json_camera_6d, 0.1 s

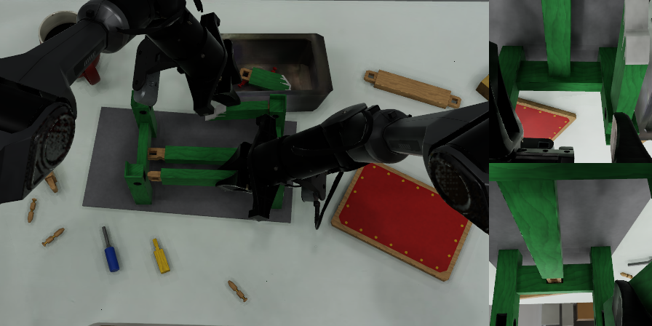R -24 22 938, -69 24 69, -8 91 -40, 14. L -20 -102 931, 42 39 82, 4 -91 41, 28. Camera 955, 0 -40 -92
{"right": {"position": [-0.024, 0.022, 0.938], "rotation": [0.723, 0.327, 0.609, -0.078, 0.914, -0.398], "gripper": 0.014}, "left": {"position": [-0.020, -0.102, 0.931], "rotation": [-0.905, 0.142, 0.402, 0.041, -0.910, 0.412], "gripper": 0.028}}

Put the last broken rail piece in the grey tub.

{"right": {"position": [-0.022, 0.026, 0.944], "rotation": [0.736, 0.335, 0.588, -0.090, 0.910, -0.405], "gripper": 0.000}, "left": {"position": [-0.016, -0.098, 0.939], "rotation": [-0.912, 0.162, 0.376, 0.007, -0.912, 0.409], "gripper": 0.028}}
